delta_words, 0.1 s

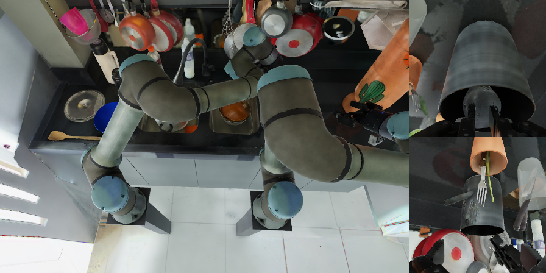R 528 709 509, -37 50 78, -90 1 -43, 87. L 365 770 725, 64 77 8, -15 2 99, 19. Camera 972, -1 88 47, 100 2 0

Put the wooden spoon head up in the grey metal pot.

R right 0 tipaway 0 open 1 L left 68 up 8 near 29 tipnear 7 ccw 8 tipleft 1 open 1
